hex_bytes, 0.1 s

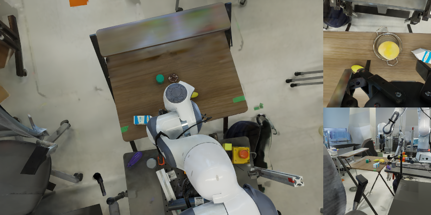R 52 1204 188, 3 100 -4, -96 2 -27, 88. Camera 1367, -1 98 18, 100 1 0

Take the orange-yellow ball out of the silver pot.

7FA80284E7F77ED7F8000
